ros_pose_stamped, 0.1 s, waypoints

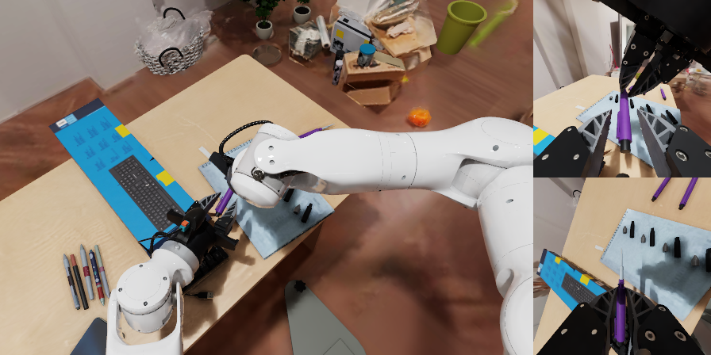R 478 -180 145, 49 -7 -87, -81 -42 -42, 14. L 467 -146 130, 41 -87 -28, -91 -42 0, 35. Camera 155 2 763, 40 -34 -85, -64 -77 0
right_pose: {position: {x: 0.4777, y: -0.1798, z: 0.1448}, orientation: {x: -0.809, y: 0.529, z: -0.230, w: 0.110}}
right_gripper: {position: 0.0135}
left_pose: {position: {x: 0.4675, y: -0.1462, z: 0.1304}, orientation: {x: 0.673, y: -0.431, z: 0.507, w: 0.322}}
left_gripper: {position: 0.0354}

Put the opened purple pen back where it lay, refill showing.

right_pose: {position: {x: 0.4897, y: -0.2060, z: 0.1497}, orientation: {x: -0.809, y: 0.530, z: -0.230, w: 0.111}}
right_gripper: {position: 0.0000}
left_pose: {position: {x: 0.4679, y: -0.1462, z: 0.1313}, orientation: {x: 0.672, y: -0.434, z: 0.507, w: 0.322}}
left_gripper: {position: 0.0365}
